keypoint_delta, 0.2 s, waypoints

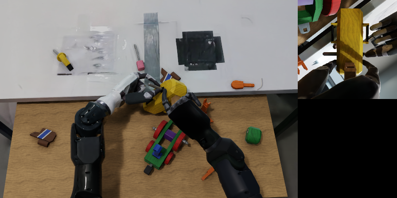R 75 829 392, -15 34 93, -81 -58 8, 56, tips 0 94 172, 1 166 187, -13 98 116, -31 103 119, -51 105 116. L 30 815 411, 99 -12 5, -3 13 99, 8, tips 37 98 171, 37 128 181, 37 94 119, 53 96 115, 70 102 112. Camera 905, 0 91 42, 100 0 0

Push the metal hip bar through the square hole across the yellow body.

R501501501465476503539528496t500500500i500499500 L503500500501502491500505507t500500500i500501500l500500500
